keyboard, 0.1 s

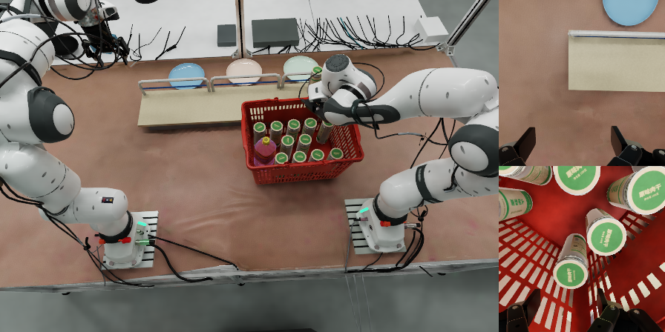R 324 958 703, 20 97 16, -68 2 73, 70. L -535 767 811, 0 100 -9, 100 0 8, 89. Camera 1165, -2 90 44, 100 2 0

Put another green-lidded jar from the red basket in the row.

R> f3 x1
